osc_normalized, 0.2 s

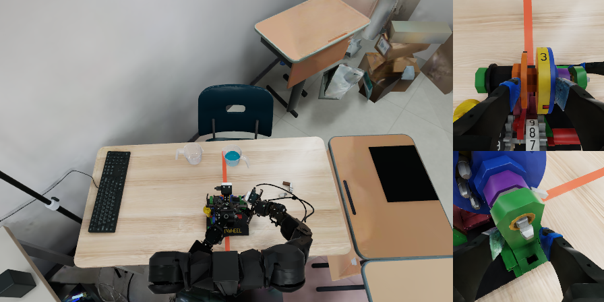R 327 -64 49, 40 77 -50, 89 -46 1, 38. L 321 -8 125, 65 -2 -76, -4 -100 0, 35. Camera -87 -10 1242, 50 0 -87, -3 -100 -2

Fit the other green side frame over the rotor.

[-0.001, 0.006, 0.004, 0.009, 0.004, -0.002, -0.10, 0.003, -0.003, 0.000, 0.000, 0.000, 0.000, 0.52]
